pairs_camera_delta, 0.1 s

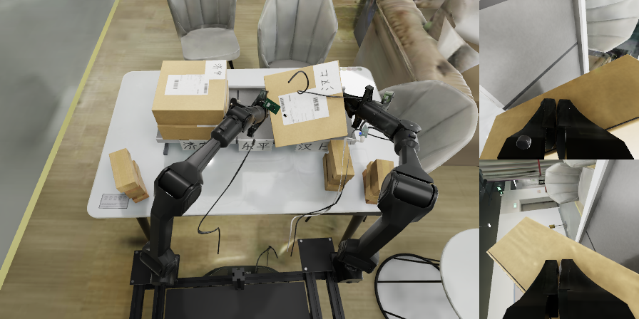R 353 -204 890, -58 -59 56, 5 66 75, 0. L 87 -164 924, 41 -23 88, 28 -89 -36, 0. Camera 954, -1 -50 -87

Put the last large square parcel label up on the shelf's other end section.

R: position x=-14 y=-9 z=-22 rotation rx=+2.0 ry=-2.8 rz=-1.7 grip=+1 | L: position x=+16 y=-20 z=-28 rotation rx=+4.4 ry=+2.9 rz=-3.1
